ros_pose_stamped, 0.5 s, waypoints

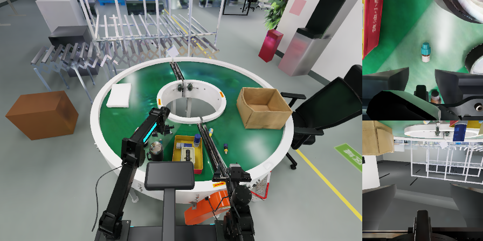R 244 -262 184, 100 -4 -7, 3 100 -3, 84. L 513 91 72, 22 4 -97, -25 97 -2, 38. Camera -124 -8 870, 69 -3 -72, -1 -100 3
right_pose: {position: {x: 0.2435, y: -0.2620, z: 0.1843}, orientation: {x: 0.002, y: 0.731, z: -0.023, w: 0.682}}
right_gripper: {position: 0.0838}
left_pose: {position: {x: 0.5126, y: 0.0908, z: 0.0718}, orientation: {x: -0.127, y: 0.985, z: 0.005, w: 0.113}}
left_gripper: {position: 0.0383}

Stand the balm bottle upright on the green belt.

left_pose: {position: {x: 0.5135, y: 0.0944, z: 0.0672}, orientation: {x: -0.129, y: 0.985, z: 0.012, w: 0.110}}
left_gripper: {position: 0.0381}
